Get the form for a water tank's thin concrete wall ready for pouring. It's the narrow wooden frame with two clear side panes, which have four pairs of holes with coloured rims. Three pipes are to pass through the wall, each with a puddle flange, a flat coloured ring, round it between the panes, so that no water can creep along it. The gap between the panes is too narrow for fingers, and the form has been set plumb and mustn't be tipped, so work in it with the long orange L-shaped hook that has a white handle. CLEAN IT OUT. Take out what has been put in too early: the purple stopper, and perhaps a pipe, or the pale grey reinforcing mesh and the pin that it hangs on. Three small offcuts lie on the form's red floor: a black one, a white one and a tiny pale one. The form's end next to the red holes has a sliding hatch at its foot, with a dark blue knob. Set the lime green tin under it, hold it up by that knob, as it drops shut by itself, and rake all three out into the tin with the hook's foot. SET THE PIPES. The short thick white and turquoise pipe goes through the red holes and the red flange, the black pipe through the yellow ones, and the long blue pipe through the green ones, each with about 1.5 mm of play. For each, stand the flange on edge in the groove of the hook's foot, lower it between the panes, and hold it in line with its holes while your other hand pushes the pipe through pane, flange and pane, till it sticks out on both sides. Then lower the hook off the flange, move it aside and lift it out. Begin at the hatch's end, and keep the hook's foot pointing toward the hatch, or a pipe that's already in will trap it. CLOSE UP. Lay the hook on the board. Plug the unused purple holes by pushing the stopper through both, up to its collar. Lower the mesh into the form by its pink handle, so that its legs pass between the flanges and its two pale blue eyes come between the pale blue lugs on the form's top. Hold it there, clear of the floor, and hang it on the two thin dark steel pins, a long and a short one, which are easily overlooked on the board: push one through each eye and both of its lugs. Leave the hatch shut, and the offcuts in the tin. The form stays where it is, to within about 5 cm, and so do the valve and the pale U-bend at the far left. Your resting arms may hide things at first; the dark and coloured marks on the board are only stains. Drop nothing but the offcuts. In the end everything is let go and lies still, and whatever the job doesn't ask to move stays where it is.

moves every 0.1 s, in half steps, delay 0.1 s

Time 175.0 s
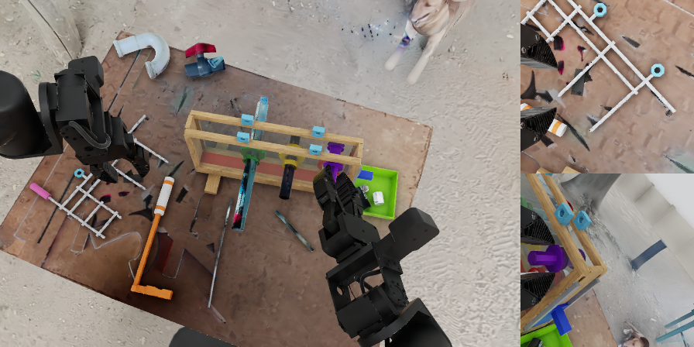C567 R530677326490535593579560486031e585640197 L433697332504600500596496528045e378614273

L410526511498452499500e484522450
L396526504498452500500e481518447
L384526496497452505500e481512445
L380522489497454505500e481508447
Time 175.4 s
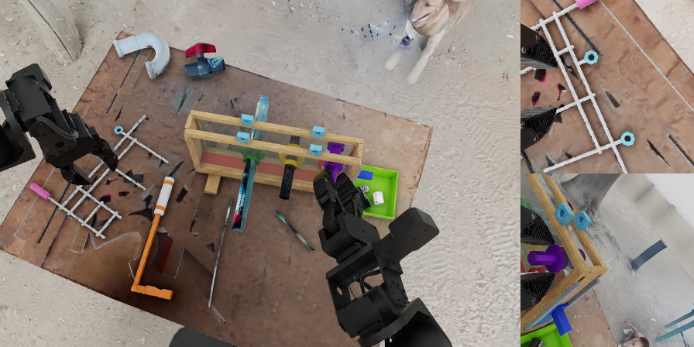C567 R530677326490535593579560486031e585640197 L415702334504600500582497557045e375618264

L379516485497456507500e482502449
L386512479499460506500e483498453
L403508479499468506500e485496460
L424506481499478506500e489496472
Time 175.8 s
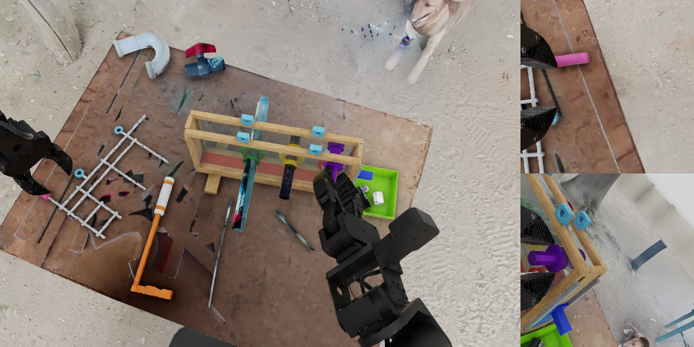C567 R530677326490535593579560486031e585640197 L393705331500600499562500578045e372618255

L452502489499486504500e494498483
L480500494499494502500e498500492
L494500499
hold
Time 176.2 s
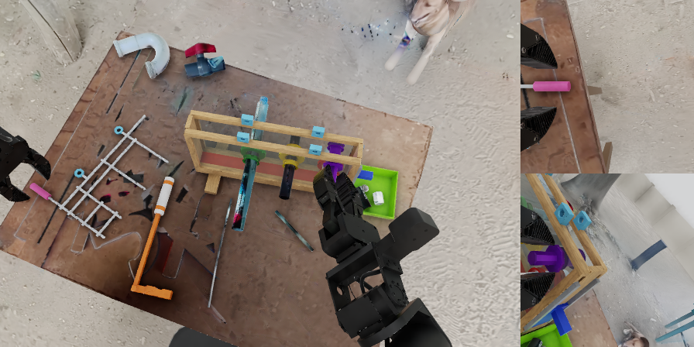C567 R530677326490535593579560486031e585640197 L385705329498600498555503583045e371618251

hold
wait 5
R502492475 L503510497501500498490
R503484450 L506520492503498497490
R488496441491496496500 L504526491501498498491
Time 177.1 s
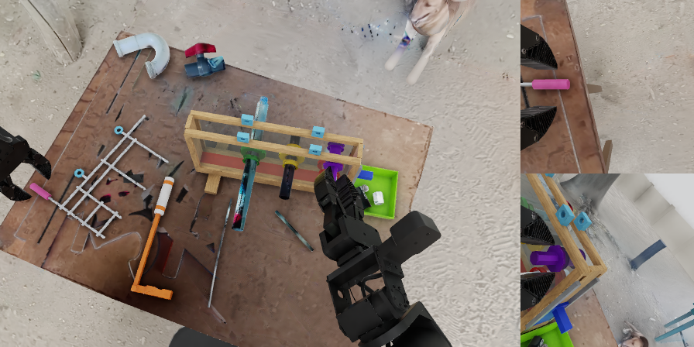C567 R531676323491535593579560486031e586639196 L385706329499600500555501583041e371618251

R471510447484494491500 L503524493e494486508
R457520457481492490500 L500524498e493482514
R453526464479490488500 L497524495
R449528467476490487495 L499518494
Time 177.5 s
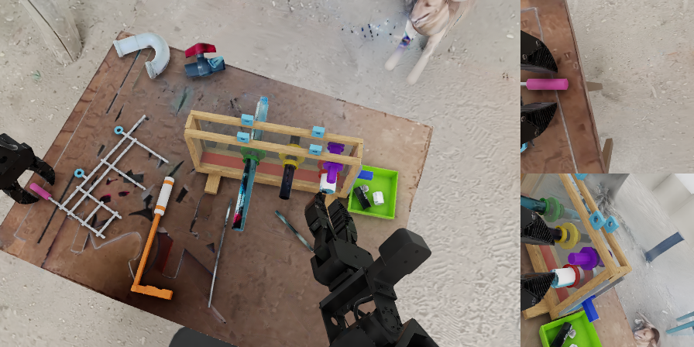C567 R526680313490546588583553481031e588637193 L386711329500600500555500584035e370617252

R446524469479490488495 L498504500
R442524470479490488494 L498500500500500500466
R444526472479490488500 L500500500500500502466
R441522475481490490500 L500502500500500500474e493486506
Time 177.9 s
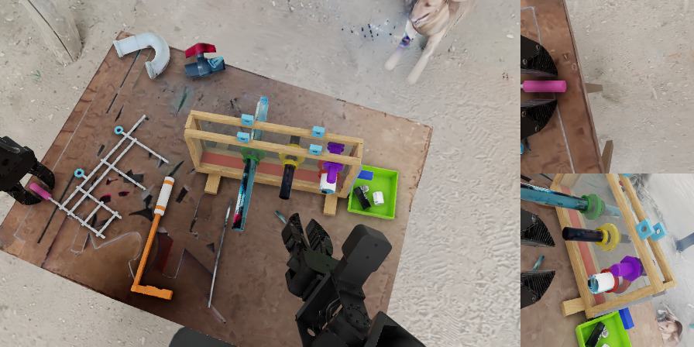C567 R516688306491562578588541478026e585639198 L386712329499600500555500584020e370617252

R441524475481492490500 L501502498500500500488e494484508
R441526477481492490500 L497502495498500500488
R440524479481492490500 L499502496498500500488
R445522482484492491500 L500472498
